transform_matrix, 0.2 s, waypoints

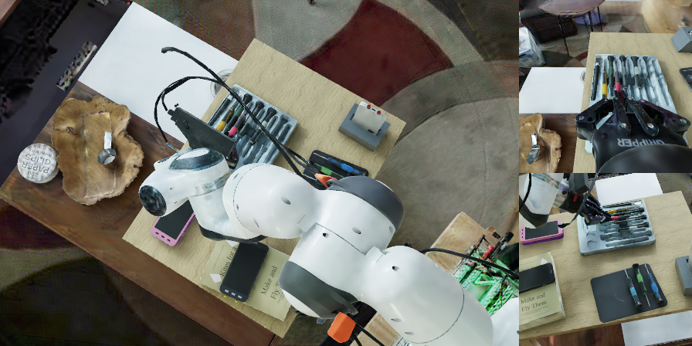R 673 -67 255, 12 -69 -71, -99 -17 0, 11. Camera 331 192 1643, 16 -17 -97, -74 -68 0
matrix: 0.120 -0.985 0.122 0.673 -0.702 -0.171 -0.692 -0.067 0.702 -0.003 -0.712 0.255; gripper: 0.011

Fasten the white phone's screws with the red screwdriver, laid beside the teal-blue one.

matrix: 0.123 -0.985 0.119 0.670 -0.702 -0.171 -0.691 -0.065 0.701 0.001 -0.713 0.283; gripper: 0.000
